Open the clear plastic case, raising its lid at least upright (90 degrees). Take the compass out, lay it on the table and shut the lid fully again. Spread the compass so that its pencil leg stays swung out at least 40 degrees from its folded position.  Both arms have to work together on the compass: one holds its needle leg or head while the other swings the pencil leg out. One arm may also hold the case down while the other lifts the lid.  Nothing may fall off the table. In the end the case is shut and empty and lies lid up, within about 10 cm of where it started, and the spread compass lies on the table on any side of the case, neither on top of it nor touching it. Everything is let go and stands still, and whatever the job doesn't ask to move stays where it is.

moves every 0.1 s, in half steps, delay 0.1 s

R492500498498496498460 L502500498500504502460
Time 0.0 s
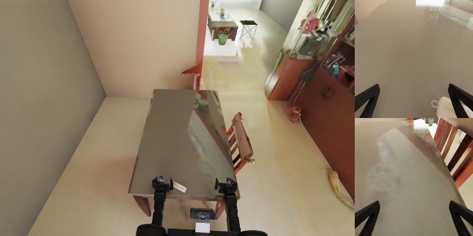C545 R579792379502535593600503496093e586789258 L471796384507539592600497494093e452789264

R482498499496492498460 L502500494500508504460
R466496496494486494463 L504498492502514508460
R452490496492482492484 L501494488504518510460
R438486493490476491500 L505496482505524514460
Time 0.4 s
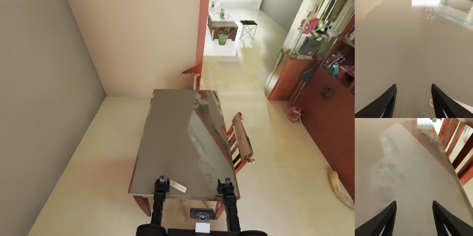C545 R574793377497541591600501503048e586789259 L472795383513538592599501486036e448788264

R430484493489472489500 L509498476503528516464
R426478498489468487500 L509496476503532516483
R424474500489468489500 L509494476505532516500
R448474505496480492500 L503498484503520512500
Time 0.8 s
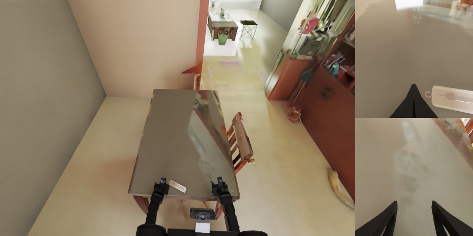C545 R560793375483553583597496523049e588789262 L474793380528537589593512466000e438785264

R446478501496478494500 L507500482502522510500
R432486493490472491500 L515496477503530512500
R444482499494478492500 L503500482503520514500
R446478503496478494500 L501496484505520512500
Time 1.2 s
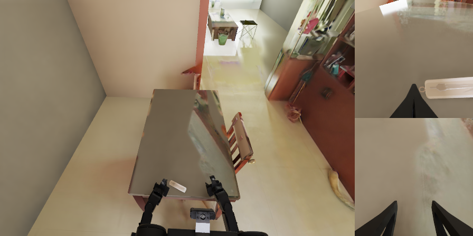C545 R550791374474559576593493537049e589789268 L475793377538538585586519453000e428781265

R434486495488472493500 L517496477503530514500
R444486499494478492500 L505498484503522514500
R444486503494480494500 L499492488505520512500
R431498491486472491500 L513490483505528512500
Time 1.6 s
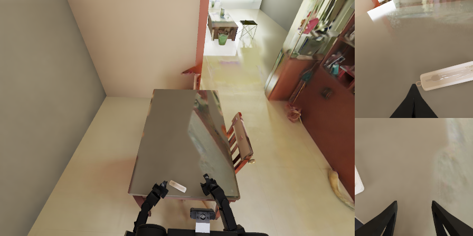C545 R541790372468567567586492550049e589789276 L478793373548540578576526440000e421777266

R438492499492478496500 L508492490505522512500
R438500503492480496500 L502494494507522512500
R429518491486474493500 L513500485507528512500
R434514497490478494500 L503508488503522514500
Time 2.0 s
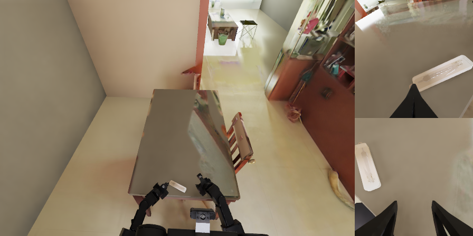C545 R529792370461574555576492565049e587788283 L481791370560540569561533428000e415773270

R436510499490478494500 L498514492503520514500
R429520491484472491500 L505520488505526516500
R440514497488478495500 L500522492503520514500
R444510501492482494500e493486552 L496520492501518512500
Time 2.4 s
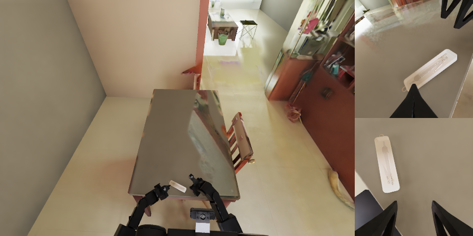C545 R518794369457580542565495575049e584787291 L483793367566543561547539421000e410769274

R450516494490482492500e498484550 L500522492503520514500
R454516496492480490500 L498522492503520514500
R476512501494488494500 L496516496500512508500
R476510499494490496500 L496516496500510510500
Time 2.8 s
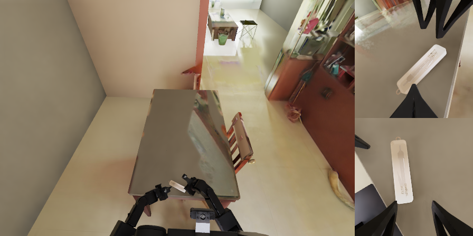C545 R512797368456584534557497582049e583785298 L484795366571546553535543417000e407766277

R470506497494490498500e502486536 L496516494500514510500
R466502500496490498500e504482542 L498514494500514510500
R478502501500490494500 L492514498502510510500
R494508502498494494500 L494512498502508506500
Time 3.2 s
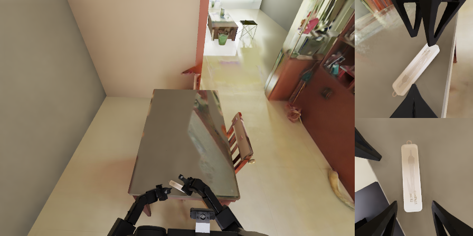C545 R506797367455585528552499585049e583783303 L485797364574548547525546415000e406765280

R492510498496494496500 L494516496500510508500
R488508501496494496500e512484531 L494516496500512510500
R488504503498494496500e514480535 L494514498500510510500
R498504506502494494500 L494512498500508508500
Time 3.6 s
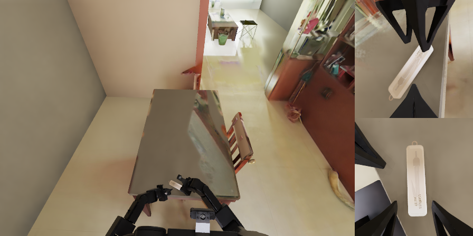C545 R503798366455586525549500587049e583782305 L486798363575551543517547414000e405764282

R506506504 L494512496502508508500
R504506500 L492510498500504506500
R502504500e511492511 L490508500
R502504500e511492511 L492506502
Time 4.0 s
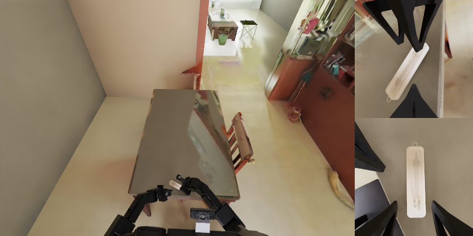C545 R503798366455586525549501587049e584780307 L486799362575552541513548414000e404763284

R504502504 L492506502
R504500506 L492506502
R502500504 L492506502
R502500504 L492504502
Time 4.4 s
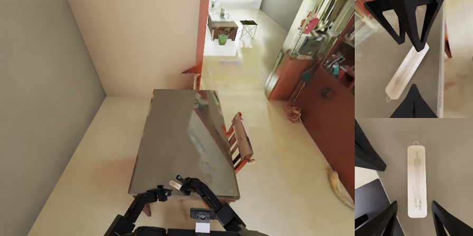C545 R503798366455586525549500587049e585780308 L486800362575552541513548413000e404763284

R504500504 L496502500
R504500504
R504500504
R504500504
R502500504
R502502504
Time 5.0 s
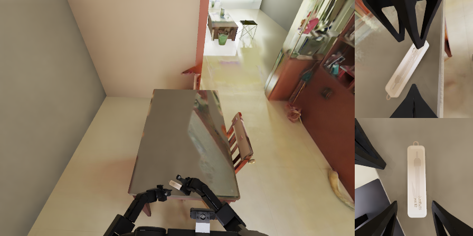C545 R504798367455586525549500587049e585780308 L485800362575553540513548413000e404762284

hold
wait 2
R500512502
R498520506
R500518504
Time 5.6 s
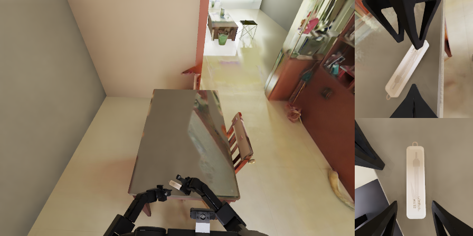C545 R503800367455586525549500587049e586779309 L485800362575553540513548413000e404762284

R502516504e511490513
R500514504e513488515
R504516502500496498500
R502516500
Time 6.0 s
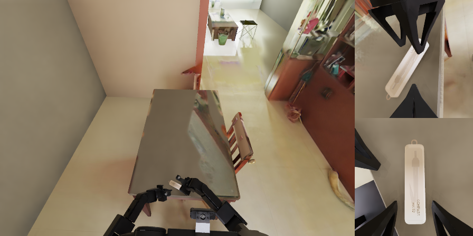C545 R503802368455586525548500588049e587778310 L485800362575553540513548413000e404762284

R500516500
R500514500
R502514498
R502508498
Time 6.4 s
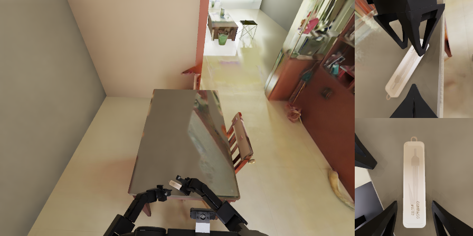C545 R503804368454586524548501588049e588778311 L485800362575553540513548413000e404762284

R504508498e506496506
R502506498e506496506
R502504500
hold
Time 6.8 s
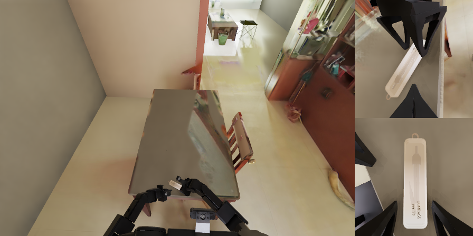C545 R503805368455586524547500588049e588778311 L485800362575553540513548413000e404762284

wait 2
R500500500500500500495
R500500500500500498495
R500498500500500500495
R498498500500500500495
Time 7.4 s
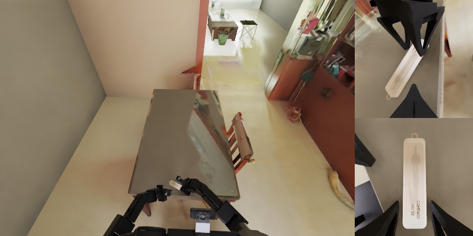C545 R503805368456586524547500588044e588777311 L485800362575553540513548413000e404762284

R500498500500500500495
R498498500500500500495
R498498500500500500495
R498498500500500500495
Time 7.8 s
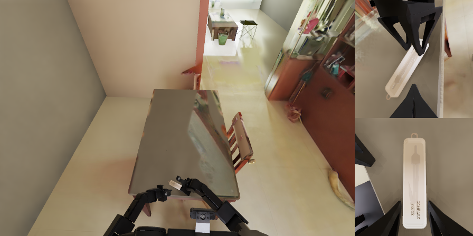C545 R503805368456586524548500588035e588777311 L485800362575553540513548413000e404762284

R498498500500500500495
R498498500500500500495
R498498500500500500495
R498498500500500500495
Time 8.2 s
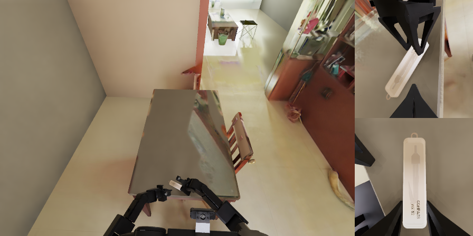C545 R504805368456586524548500588033e588777311 L485800362575553540513548413000e404762284

R498496502498498502508
R500492504494496504500
R502490510492490504500
R505490516490488506500
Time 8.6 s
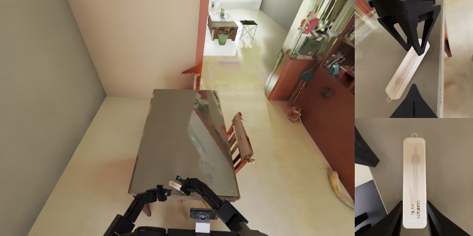C545 R502804367452586518543505590033e589776314 L485800362575553540513548413000e404762284

R511492523486486507500
R517494525482484505500e518460549
R519498527478484505500e519452557
R521500527478482501500
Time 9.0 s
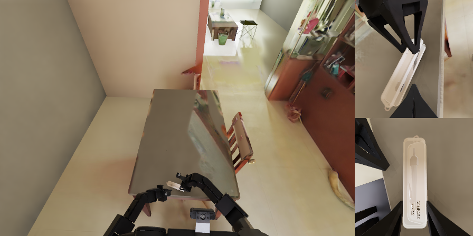C545 R503800370445583497527522594033e590769323 L485800362575553540513548413000e404762284

R517506519472484501500
R511508515470484503500
R499504514470488505500e485452553
R493502512470492503500e483448553
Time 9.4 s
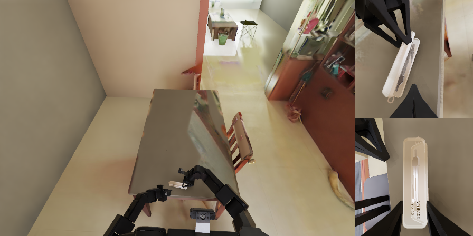C545 R504800372442578476517540590033e589762331 L485800362575553540513548413000e404762284

R502506510478492499500
R500506508482496501500
R494506498486498501500e489472525
R492502500490498500500e493466528
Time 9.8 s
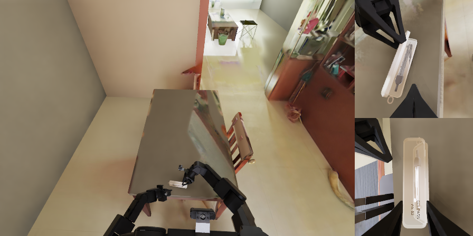C545 R504800373441572463513553584033e587755337 L485800362575553540513548413000e404762284

R504506500
R506510498
R502512490e504492504
R504510492e504490506
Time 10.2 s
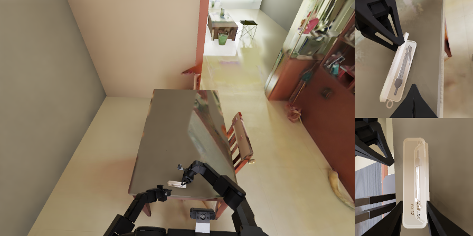C545 R503800373442572462512554583033e586751340 L485800362575553540513548413000e404762284

R508506498
R506498504
R502498502
hold
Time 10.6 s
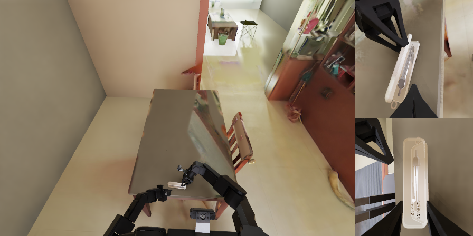C545 R504801372444573461512554583033e586751341 L485800362575553540513548413000e404763284

hold
L510502506
L518504509
L531506515
L537506514500498498500
L531506511
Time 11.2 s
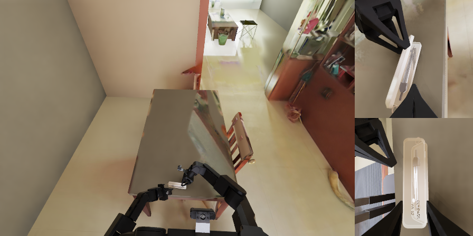C545 R504801372443573462513554583033e586751341 L489801365574553541513548413000e406764286

L522506509
L519506511
L516504509
L516502509
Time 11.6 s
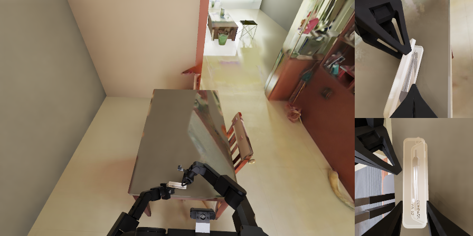C545 R504801373443573462513554583033e587751341 L492801366575553541514548413000e409766288

L515502511
L512502509
L514502509
L512504509
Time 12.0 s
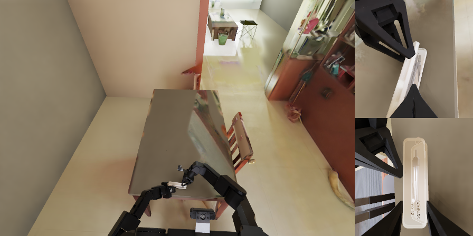C545 R504801372443573462513554583033e587751341 L493801368574553541514548413000e410767290

L512502507
L508502504
L506504500
L506502500
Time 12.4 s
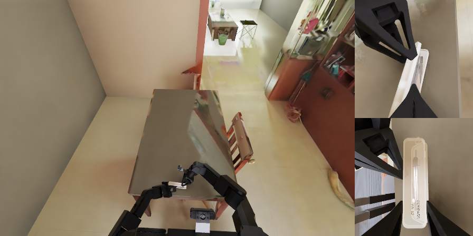C545 R504801372443573462513554583033e587751341 L494802369574553541514548413000e411767291

L508502500
L508502500
L506502500
L506500500
L506500500
L506500500
L506500500
L506500500
L506500500
L504500500
hold
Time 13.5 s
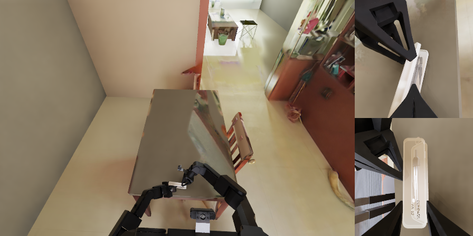C545 R504801372443573462513554583033e587751341 L494802369574553541514548413000e411768291

hold
hold
R498494502498500500525
R494488504498500500525
R488484507498500502516 L502496504
